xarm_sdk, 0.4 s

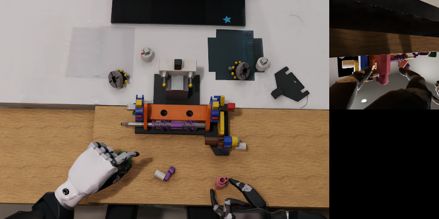R 337 -128 33, 81 53 -27, -55 84 0, 44, tips 11 87 164, 11 151 178, -5 101 117, -19 108 113, -38 117 111. L 354 87 129, 42 -75 -52, 41 -35 84, 34, tips 10 101 158, 11 159 162, 26 112 111, 34 109 111, 57 108 108. Camera 119 -9 1117, 35 3 -94, 10 -100 0
right.set_servo_cartesian([337.1, -127.9, 32.8, -179.9, 74.6, -146.6])
right.set_gripper_position(573)
right.move_thumb(10.7, 86.7, 164.3)
right.move_index(11.4, 150.6, 178.4)
right.move_middle(-4.9, 100.5, 117.4)
right.move_ring(-19.4, 108.3, 113.1)
right.move_little(-38.3, 117.1, 110.5)
left.set_servo_cartesian([354.2, 87.0, 129.3, 121.6, 9.2, 34.8])
left.set_gripper_position(458)
left.move_thumb(10.1, 100.7, 158.5)
left.move_index(11.3, 159.1, 162.2)
left.move_middle(25.9, 112.5, 111.2)
left.move_ring(34.2, 109.0, 110.9)
left.move_little(57.4, 107.9, 107.6)

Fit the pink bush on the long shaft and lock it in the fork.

right.set_servo_cartesian([347.4, -122.6, 31.3, -179.6, 74.9, -149.0])
right.set_gripper_position(54)
right.move_thumb(10.4, 92.5, 162.1)
right.move_index(10.2, 138.9, 176.7)
right.move_middle(-4.9, 100.5, 117.3)
left.set_servo_cartesian([354.3, 86.9, 129.1, 121.7, 9.3, 34.8])
left.set_gripper_position(533)
left.move_thumb(10.1, 101.3, 158.3)
left.move_middle(25.8, 112.5, 111.1)
